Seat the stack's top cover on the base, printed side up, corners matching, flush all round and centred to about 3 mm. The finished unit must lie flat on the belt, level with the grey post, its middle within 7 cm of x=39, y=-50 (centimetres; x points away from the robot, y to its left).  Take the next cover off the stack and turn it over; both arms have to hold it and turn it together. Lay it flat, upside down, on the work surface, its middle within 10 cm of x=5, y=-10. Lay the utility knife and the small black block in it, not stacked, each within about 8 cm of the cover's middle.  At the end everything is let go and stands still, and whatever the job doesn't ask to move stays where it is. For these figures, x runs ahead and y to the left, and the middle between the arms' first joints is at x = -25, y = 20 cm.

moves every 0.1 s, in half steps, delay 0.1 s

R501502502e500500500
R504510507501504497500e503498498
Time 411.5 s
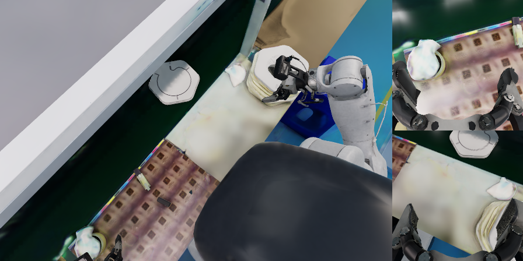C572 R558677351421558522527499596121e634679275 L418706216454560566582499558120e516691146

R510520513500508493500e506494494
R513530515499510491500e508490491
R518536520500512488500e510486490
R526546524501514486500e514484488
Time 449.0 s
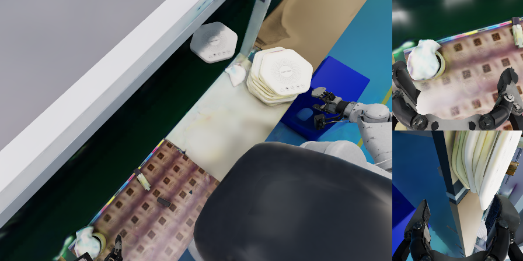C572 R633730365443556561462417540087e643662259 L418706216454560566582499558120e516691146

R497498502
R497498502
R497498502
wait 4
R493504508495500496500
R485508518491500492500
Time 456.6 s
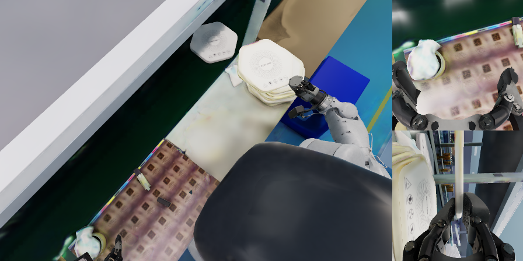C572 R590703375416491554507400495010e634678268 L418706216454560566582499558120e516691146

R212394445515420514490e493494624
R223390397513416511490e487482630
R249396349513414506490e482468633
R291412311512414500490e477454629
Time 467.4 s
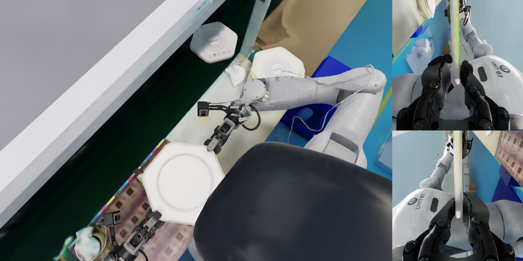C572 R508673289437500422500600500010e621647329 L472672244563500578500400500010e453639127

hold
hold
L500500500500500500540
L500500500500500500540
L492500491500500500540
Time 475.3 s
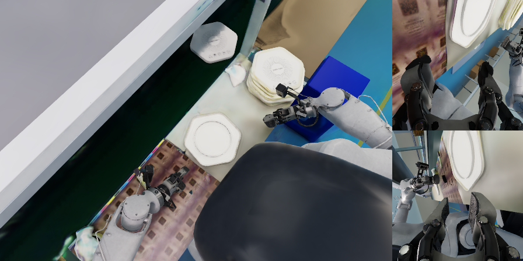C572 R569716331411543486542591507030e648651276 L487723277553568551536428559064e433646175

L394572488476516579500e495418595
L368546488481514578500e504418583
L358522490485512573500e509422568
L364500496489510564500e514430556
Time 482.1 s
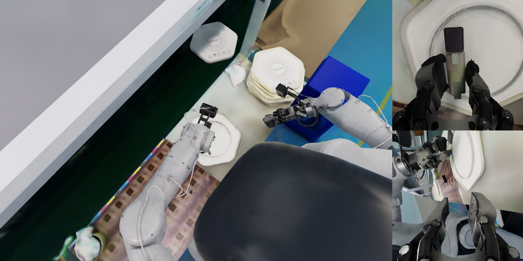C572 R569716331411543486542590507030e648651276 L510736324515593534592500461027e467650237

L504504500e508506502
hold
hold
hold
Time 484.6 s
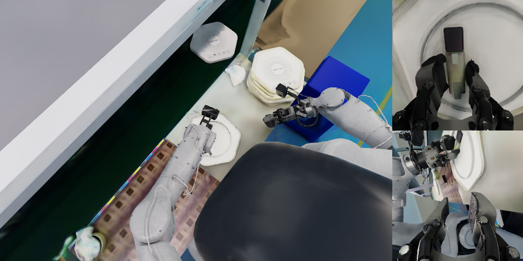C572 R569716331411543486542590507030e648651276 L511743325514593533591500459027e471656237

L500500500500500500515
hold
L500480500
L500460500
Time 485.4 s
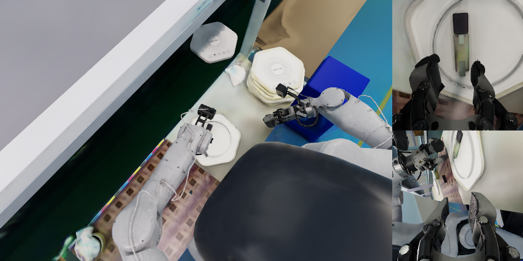C572 R569716331411543486542590507030e648651276 L506731320514594532591500459043e461650233

L450424462
L447422464
L467452480
L489482497
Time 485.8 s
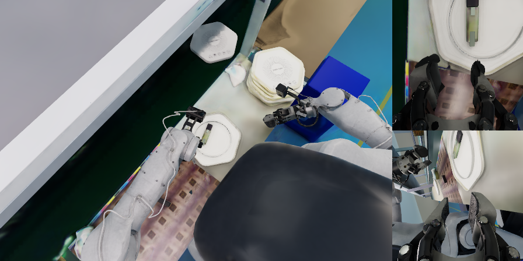C572 R569716331411543486542590507030e648651276 L495717312514594532591500460043e450644224

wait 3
L501500502501502502500e500498500
L496500509507506505500e498494501
L489502520513510511500e498488501
L481502527518516515500e496484500
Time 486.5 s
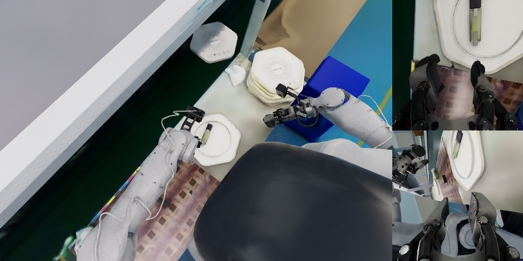C572 R569716331411543486542590507030e648651276 L494716314513593536590504457043e448642223

L479502531523522519500e496478500
L479502531526528522500e495472499
L479504528527536523500e493468500
L484506521526542524500e495466499
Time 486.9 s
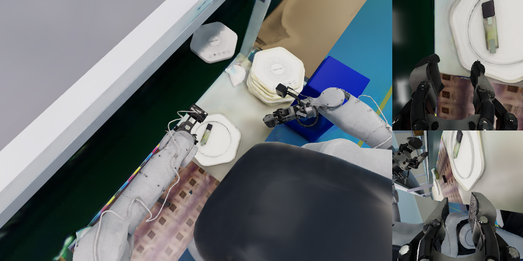C572 R569716331411543486542590507030e648651276 L491716321509586550579524444043e448638224

L492508509524546525500e495462499
L497514495520552523500e495458499
L499522475513556523500e495456496
L494532453505558520500e495456496
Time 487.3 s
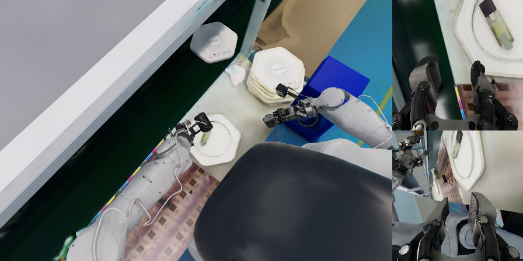C572 R569716331411543486542590507030e648651276 L491718322516578560550546427043e447630223

L493538432498560517500e497454495
L481544412491558517500e498454492
L473548393484556516500e498454492
L461548377476550514500e499456491
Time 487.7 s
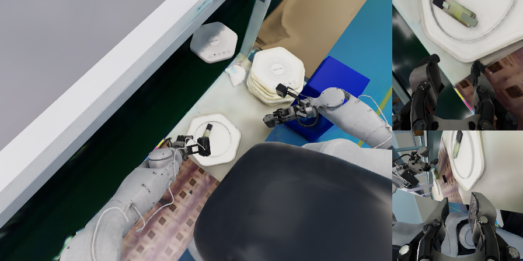C572 R569716331411543486542590507030e648651276 L491726307531582548508548413043e446622222

L451542367469544511500e501458490
L442532363468538509500e501458490
L435522364467534507500e503460489
L434512370466526508500e503464489
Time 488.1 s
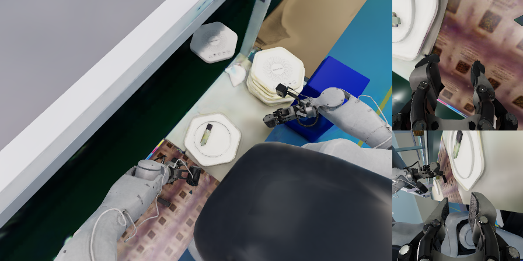C572 R569716331411543486542590507030e648651276 L482734280537591518476528407043e446614221

L436504382467520507500e503468489
L445496398472516504500e502474492
L452492417477510504500e502478492
L464492438481506504500e501484495
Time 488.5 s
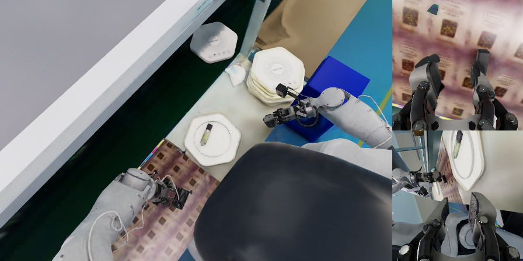C572 R569716331411543486542590507030e648651276 L471734257534594492462507408043e447608219

L477494465490502503500e501490497
L490498487e501496497
L496498498
hold
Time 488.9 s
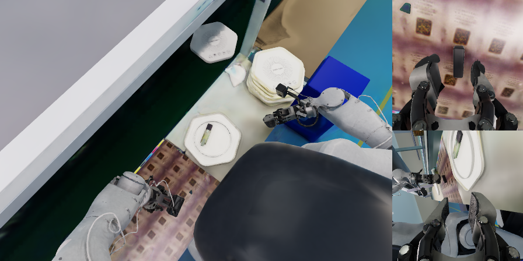C572 R569716331411543486542590507030e648651276 L467734250532594486460500408043e447606218

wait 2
L499504498
L499510498500502500500
L499514498
L497514499500502500500
L497512499
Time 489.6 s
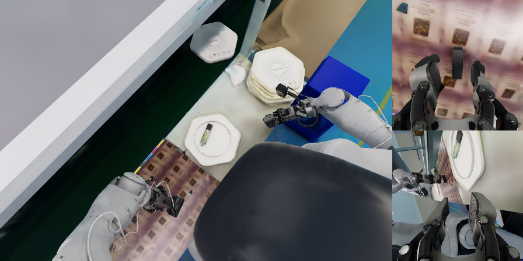C572 R569716331411543486542590507030e648651276 L467735250532594486459500409043e447607219

L498512501500502500500
L498512501
L498512501500502500500
L497512499500504500500
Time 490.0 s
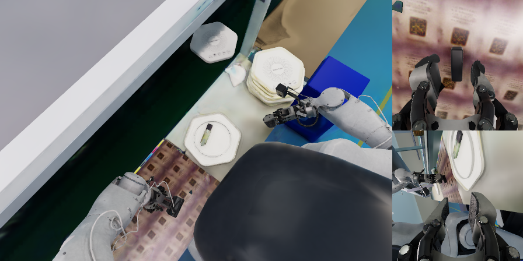C572 R569716331411543486542590507030e648651276 L467737250532594485458500409043e447609220

L500512500
L500512500
L497514499
L496514500500502500500
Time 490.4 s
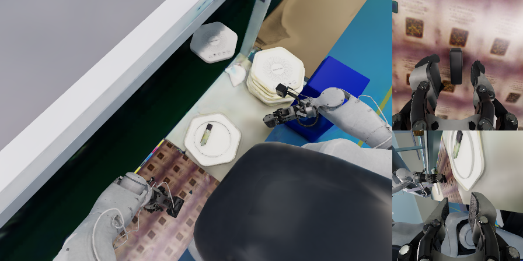C572 R569716331411543486542590507030e648651276 L467739249532593484457500410043e447611220

L497514499
L500512500500504500500
L498512501
L498506501
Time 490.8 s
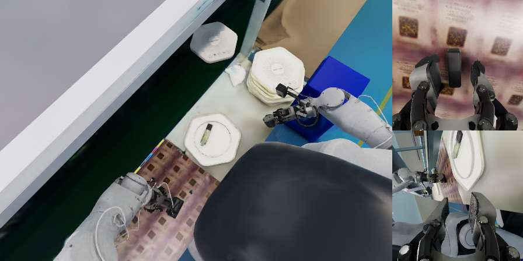C572 R569716331411543486542590507030e648651276 L466742249531594484455500411043e447613221

hold
hold
hold
L501500502502500499460
L501500502502500499460
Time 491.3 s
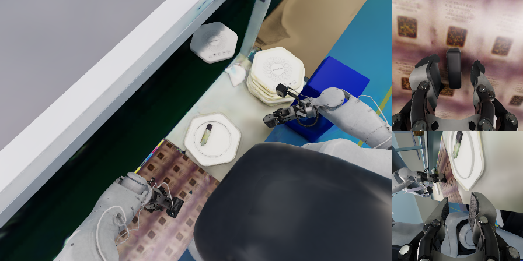C572 R569716331411543486542590507030e648651276 L466742249531594484455500411036e447613221

L500500500500500500470
L500500500500500500481
L500500500500500500481
L500500500500500500481
L500486500
L500472500
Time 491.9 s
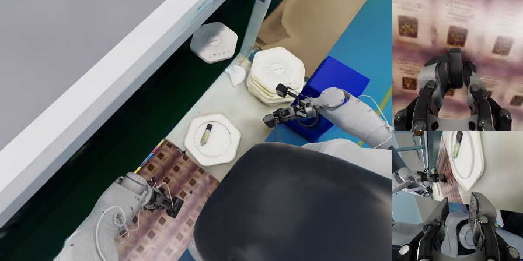C572 R569716331411543486542590507030e648651276 L466742249532594484455500411019e447613221

L516448523
L533432545
L544426560
L543428558
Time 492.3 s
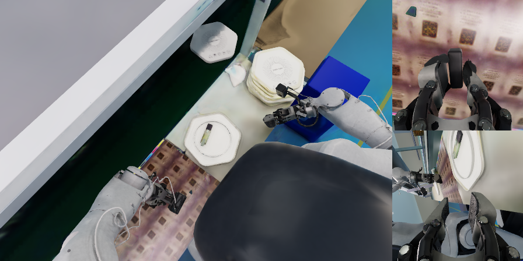C572 R569716331411543486542590507030e648651276 L470732254532593484455500411019e449606221

L525456536
L508484514
hold
hold
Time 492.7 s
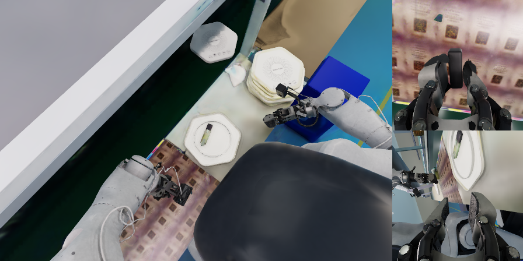C572 R569716331411543486542590507030e648651276 L474725260532594484455500411019e453602223

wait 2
L504502507e501502502
L513508523506498499490e500510504
L529516546514496496490e499518510
L542522568519494496490e499528514
L557524587523492496490e502538520
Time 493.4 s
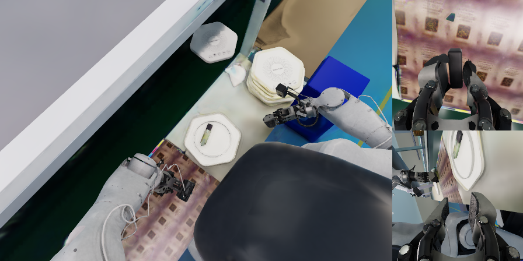C572 R569716331411543486542590507030e648651276 L478727266533594491457506410019e453604224

L569522603529488495490e503544521
L579520613532482491490e504550523
L584514622532476491490e507558524
L586508626529470490490e510564525
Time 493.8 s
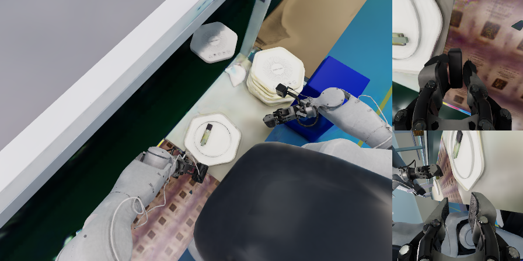C572 R569716331411543486542590507030e648651276 L491731288536592514468526409019e454613228

L586500626527462487490e511568524
L580494618523456487490e515570522
L569492603517452486490e518570520
L563492589509448483490e522570518
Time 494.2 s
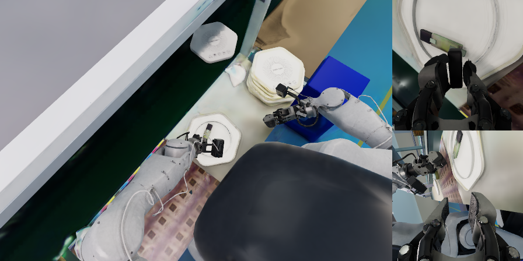C572 R569716331411543486542590507030e648651276 L507730313534585540497544410019e456626233

L549498569500444484490e525570516
L542502549492442482490e528568512
L538510529485444481490e528566509
L536516510477448481490e529562506
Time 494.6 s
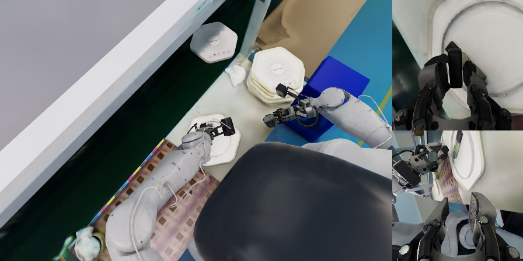C572 R569716331411543486542590507030e648651276 L515730326524583551537540416019e461639236

L536518491473454481490e530556504
L536520479471458482490e529550502
L537518472471464482490e526542501
L535516468472470484490e523536500
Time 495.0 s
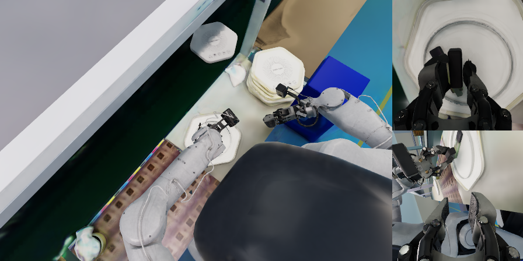C572 R569716331411543486542590507030e648651276 L522734323519589540567518428019e467650237

L529512470474478487490e521528500
L524510474480484489490e516522500
L514506485489490493490e509514499
L503504494496496498490e503506498
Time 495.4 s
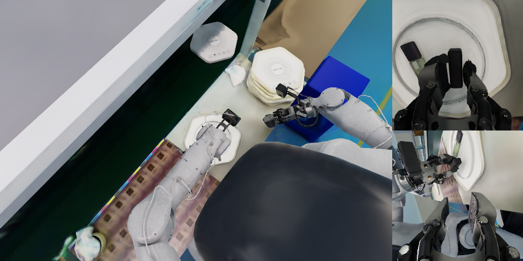C572 R569716331411543486542590507030e648651276 L528736317522593529577501436019e470655237

hold
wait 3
L498506501
L498510501
L500512500
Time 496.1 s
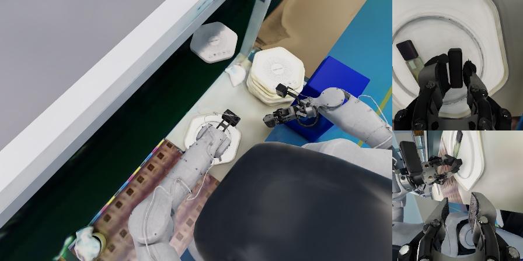C572 R569716331411543486542590507030e648651276 L528737317523593528578500437019e471656237

L502512499
L502514499
L502510499
L502508499
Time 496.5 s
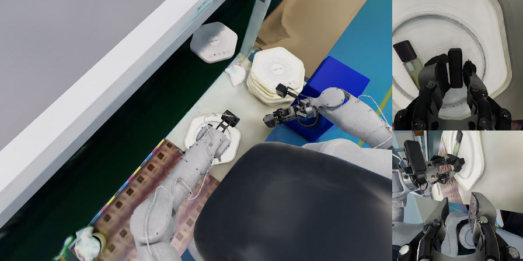C572 R569716331411543486542590507030e648651276 L528739317522593528578500437019e471657236

L503510501e509516495
L503514501e509520495
L503512498
L502510499
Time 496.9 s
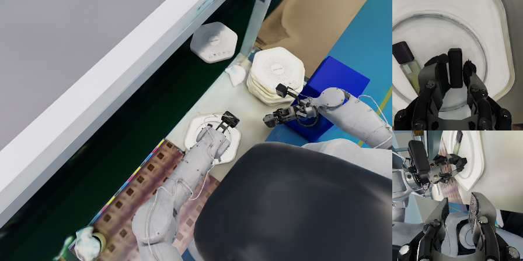C572 R569716331411543486542590507030e648651276 L528741317522593528578500437019e472659236

L501510502
L503510501
L500500500
L500500500
